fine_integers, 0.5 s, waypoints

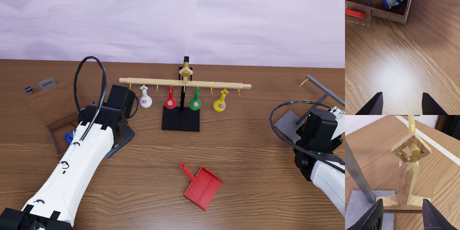R 400 -416 168, 56 -69 -46, -76 -65 5, 36. L 341 224 159, 20 21 -96, 69 -72 -1, 39. Camera 66 59 849, 47 -1 -88, 1 -100 2
40021,-41569,16829,21386,-9502,12654,3567,34138,22395,15950,-27798,-11222,-4077,3945

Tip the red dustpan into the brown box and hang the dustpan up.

34082,-29673,15871,25361,-3726,12447,4188,39909,39018,18740,-28139,-7725,-7260,4028
